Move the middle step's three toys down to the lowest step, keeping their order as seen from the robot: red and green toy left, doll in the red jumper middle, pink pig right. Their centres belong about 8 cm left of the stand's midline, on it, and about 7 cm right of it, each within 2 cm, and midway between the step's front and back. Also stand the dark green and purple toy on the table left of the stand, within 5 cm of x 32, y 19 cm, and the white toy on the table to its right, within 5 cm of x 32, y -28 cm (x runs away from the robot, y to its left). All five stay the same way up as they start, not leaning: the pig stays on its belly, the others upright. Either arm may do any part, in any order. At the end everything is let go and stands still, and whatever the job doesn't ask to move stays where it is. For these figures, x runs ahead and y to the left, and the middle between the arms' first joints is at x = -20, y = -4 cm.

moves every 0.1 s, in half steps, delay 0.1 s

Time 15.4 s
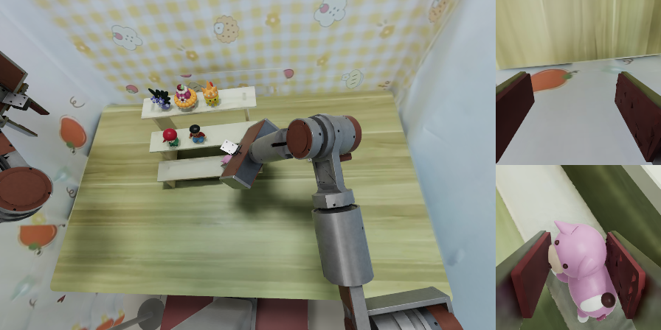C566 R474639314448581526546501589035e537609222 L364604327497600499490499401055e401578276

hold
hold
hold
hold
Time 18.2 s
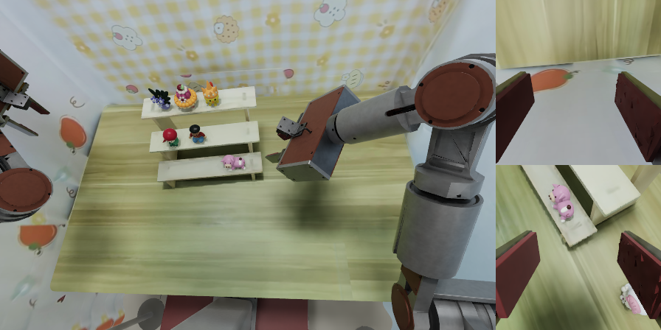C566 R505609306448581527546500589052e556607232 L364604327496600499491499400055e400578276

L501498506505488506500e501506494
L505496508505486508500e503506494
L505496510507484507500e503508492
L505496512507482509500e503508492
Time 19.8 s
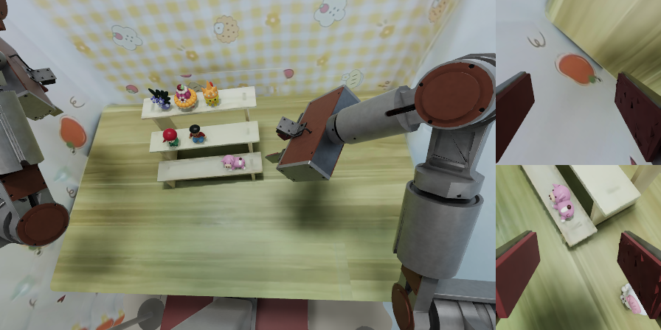C566 R505609306448581527546500589052e556607232 L375597338467591526555540427055e403588266

L539490512528474499500e502518478
L543490512530474497500e502518478
L545490509530476495500e502516480
L549490509529478493500e502516480
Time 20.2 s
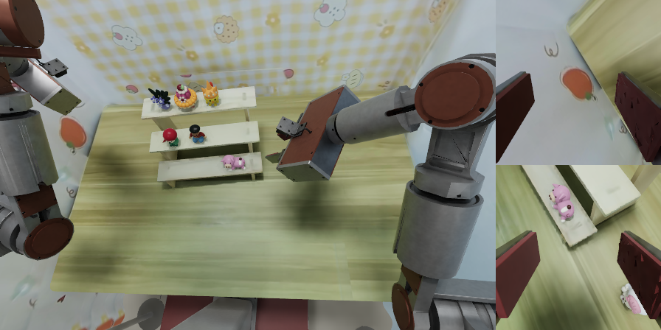C566 R505609306448581527546500589052e556607232 L382595340462585536567552447055e403591262

L551490507529478491500e502514480
L553490505529480489500e500514480
L555492502529482487500e500516478
L556494500529484487500e500514478
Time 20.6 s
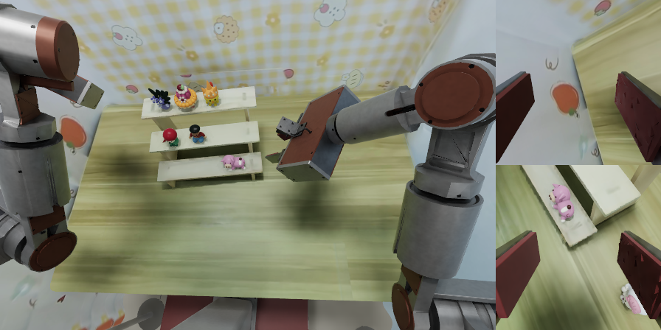C566 R505609306448581527546500589052e556607232 L394593342461577550579556476055e403595257

L558494498529484485500e500514478
L558494496526484483500e500514480
L558496494526486481500e498512482
L559498492524488481500e498514480
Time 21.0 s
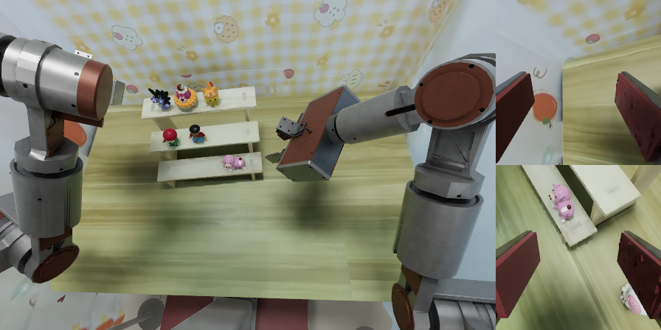C566 R505609306448581527546500589052e556607232 L407591342463570561588548498055e403597253

L557498488522490482500e498512482
L555498488522492480500e498512482
L555500486520494480500e498510482
L553500485518494480500e498508484
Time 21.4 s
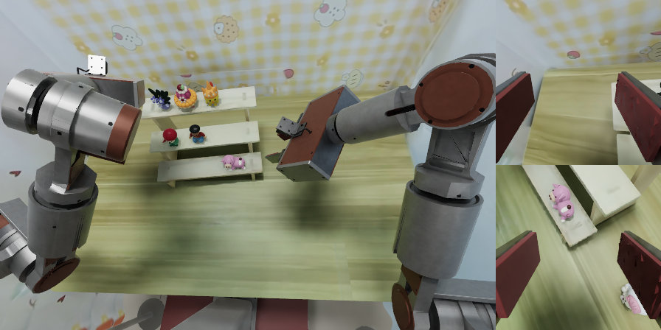C566 R505609306448581527546500589052e556607232 L417591340467565569593535511055e403600249

L549500485516494480500e499506488
L547502485514494480500e501506488
L545502485512496483500e501506488
L539502486511496485500e499506490
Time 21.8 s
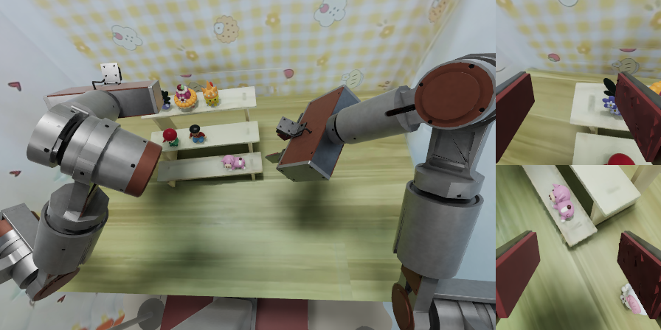C566 R505609306448581527546500589052e556607232 L429591337474559576597517520055e402602246

L535502486509496485500e499506490
L531502487509498487500e499506490
L525502487507500489500e497506492
L519502490505500491500e497504494
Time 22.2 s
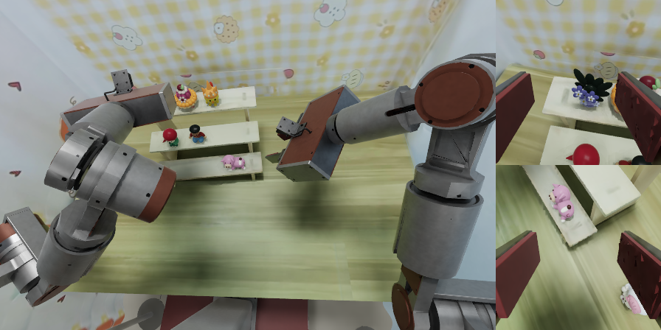C566 R505609306448581527546500589052e556607232 L436591334478557579597505523055e402603244

L516500494503498494500e500502498
L510500497e502500498
Le500500498
hold
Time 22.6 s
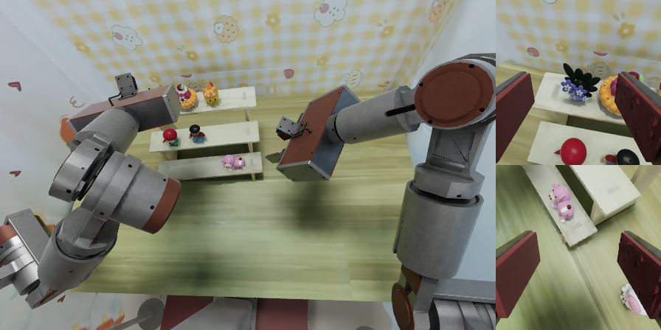C566 R505609306448581527546500589052e556607232 L439591333480556580597501524055e402603243

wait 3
L498516516e494504497
L492548555e487508491
L488574578e483510490
L486566562e485510491
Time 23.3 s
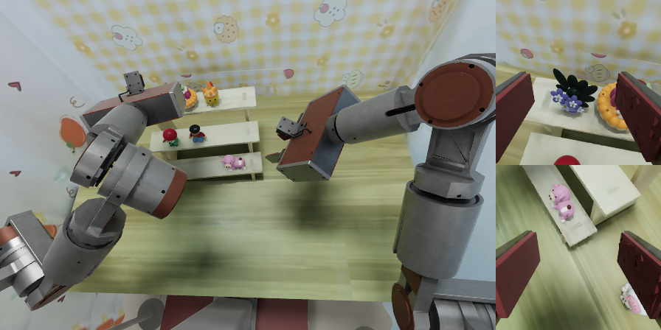C566 R505609306448581527546500589052e556607232 L439597341481556581597500523055e401604242

L492532525e491506495
L498506504
hold
hold
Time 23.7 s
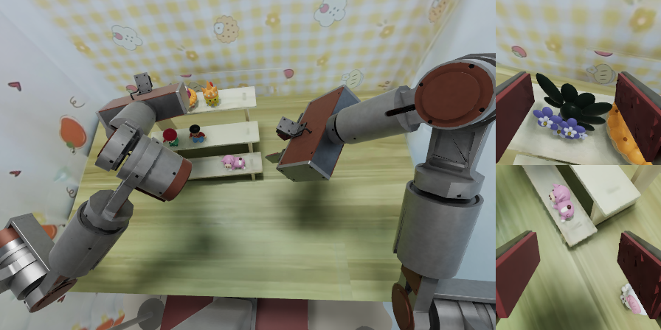C566 R505609306448581527546500589052e556607232 L437604346480556580597500524055e400605242

hold
L500500500500500500469
L500500500500500500469
L498500500500500500485
L500500500500500500485
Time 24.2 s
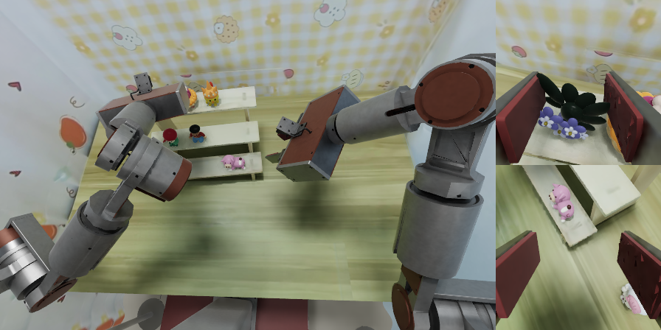C566 R505609306448581527546500589052e556607232 L437604346480556580597500524039e400605242

L500500500500500500485
L498486500
L498474500
L498470500
L496470500e489492531
L498482500e485496528
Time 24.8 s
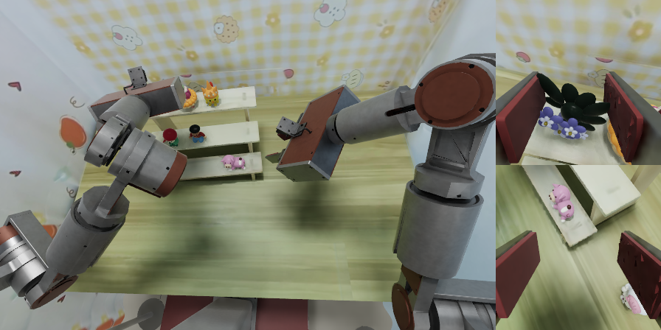C566 R505609306448581527546500589052e556607232 L437599346480556581597500524039e400604243

L498494502
hold
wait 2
L502502496500504498490e499504490
L500508484496512496490e501512468
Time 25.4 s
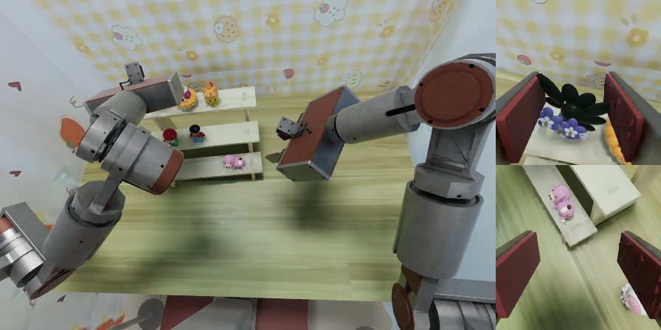C566 R505609306448581527546500589052e556607232 L437597346481556581597500523039e399603245

L493514473493518495490e504520439
L478514464493520493490e506524417
L456512460495520492490e506524401
L434504463502516496490e505518395
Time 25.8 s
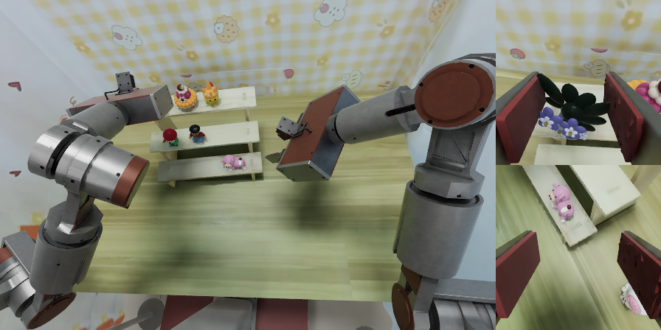C566 R505609306448581527546500589052e556607232 L433599341494559580600498509039e399607233

L414502463504512500490e504512397
L406502463504506504490e503506409
L416500468505500506490e501502428
L445504477e499500454
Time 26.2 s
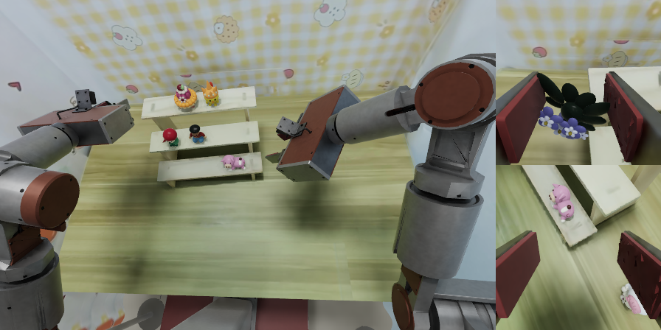C566 R505609306448581527546500589052e556607232 L415599333499557582600499501039e400610213

L479502490e500500480
hold
hold
hold
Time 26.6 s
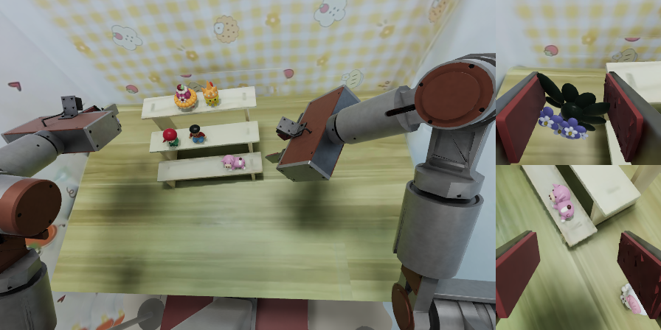C566 R505609306448581527546500589052e556607232 L410599331499556583600500502039e401610209

hold
L502510504500502502490e497500492
L507534511500506502490e502498478
L510566517500510500490e508494461
L512594517498512500490e513490448
L509616509498512500490e516486440
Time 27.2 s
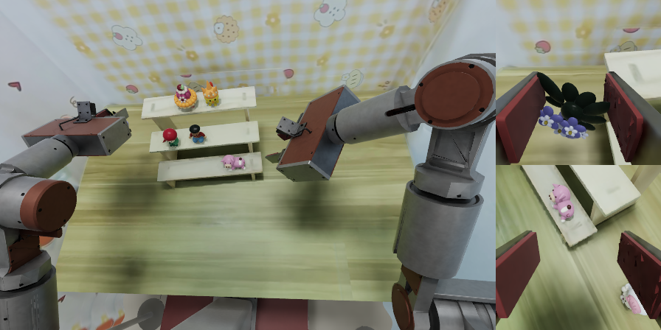C566 R505609306448581527546500589052e556607232 L412608334503556583600501496039e402609203

L500624498500510498490e516482438
L493626487e514482440
L488614477e513482448
L487592471e510484459
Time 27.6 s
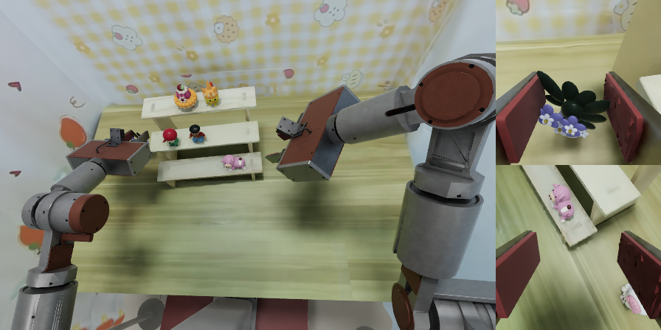C566 R505609306448581527546500589052e556607232 L412631334508556583599501490039e404606192

L488556481e507490473
L495522490e503496490
L500504498
hold
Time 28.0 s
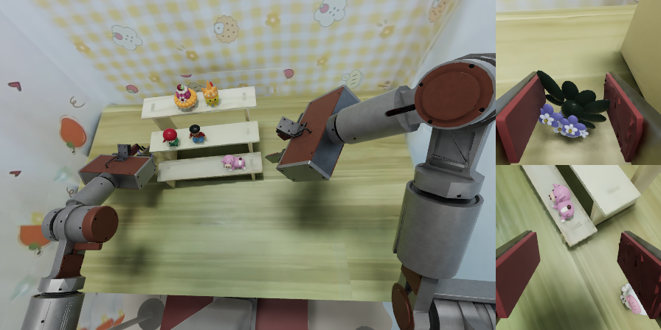C566 R505609306448581527546500589052e556607232 L409644330508556582599501490039e406604186

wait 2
L500502500
L500504500
L500504500e464518498
L500504500e453524497
L498506500
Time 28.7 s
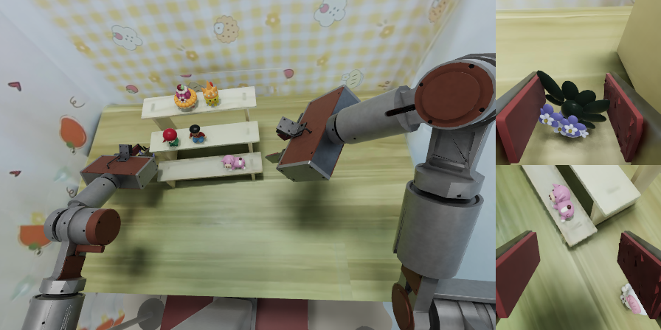C566 R505609306448581527546500589052e556607232 L410644330509556582600499490039e403605186

L498506500
L500506498e464516500
L500500500
L500500500500500500490
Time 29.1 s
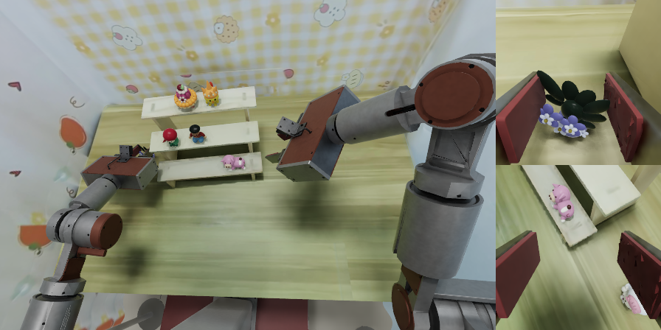C566 R505609306448581527546500589052e556607232 L410645330508556582600499490039e398608186

hold
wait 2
Le510496499
L500500500500500500522
L500498500500500500522e470514505
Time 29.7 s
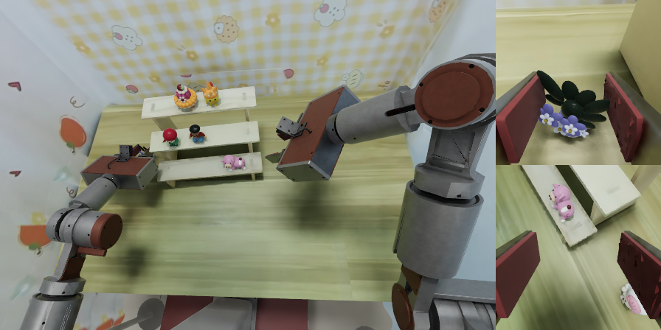C566 R505609306448581527546500589052e556607232 L410645330508556582600500490044e396608187

L500498500500500500510e454518507
hold
L496486480
L496472460e449510473
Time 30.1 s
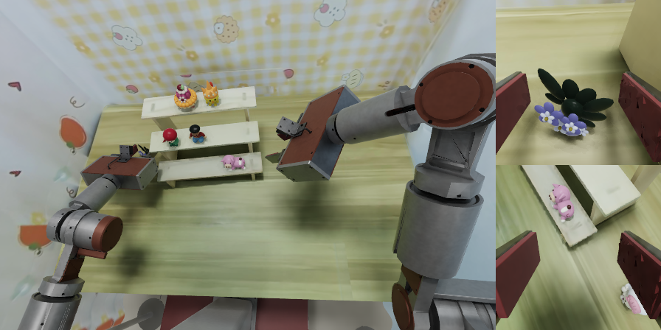C566 R505609306448581527546500589052e556607232 L410645330508556582600500490060e393609186

L496456442496494498500e460504466
L491442429490488501500
L494436424488484499500
L494436426488482499500e509486469
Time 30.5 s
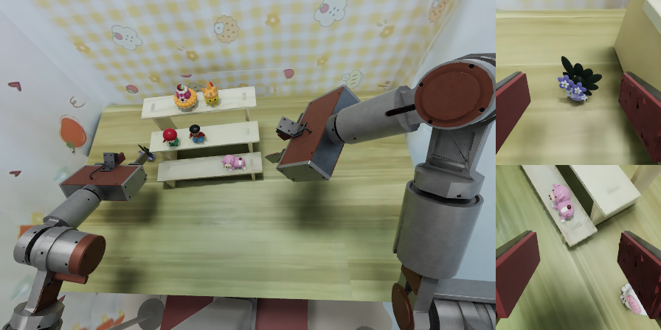C566 R505609306448581527546500589052e556607232 L408636319504559581600499495060e392608179

L498448440492484499500e484502486
L495458454494488501500
L497478474496494500500
L501494492e478510504
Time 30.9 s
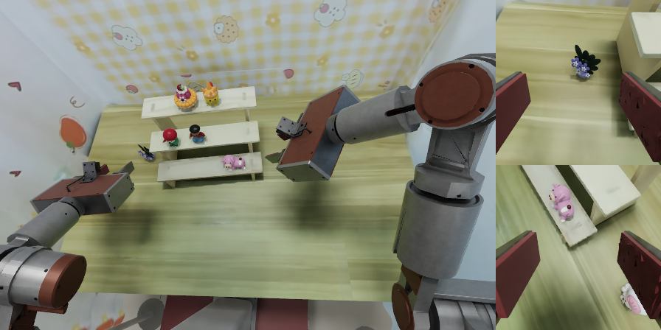C566 R505609306448581527546500589052e556607232 L407624306496565576600499506060e396605174

Le474512505
hold
hold
L512498503502498496500e487510509
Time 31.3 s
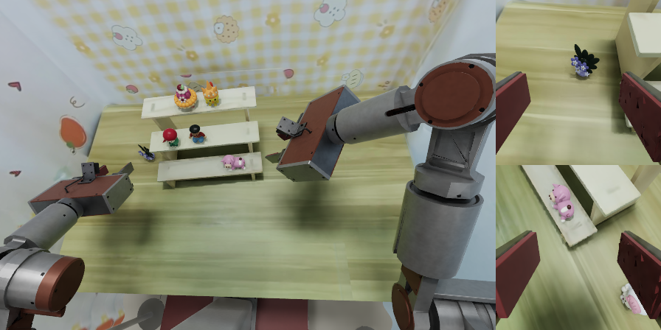C566 R505609306448581527546500589052e556607232 L407624305496565576600499506060e396605174

L541500512497500492500e494516537
L577500522491500489500e505524572
L602494530488498485500e510526601
L610486531489498489500e511524624
